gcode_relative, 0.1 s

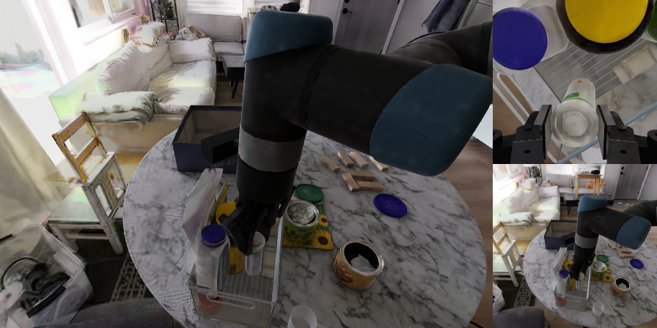R 513 232 191, -2 9 -100, 8 -99 -9, 31. Camera 349 394 518, 60 -51 -62, -63 -78 3

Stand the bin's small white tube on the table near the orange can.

G91 G1 X-8.4 Y-17.5 Z15.2 A0.0 B-0.1 C-4.3 S0.0
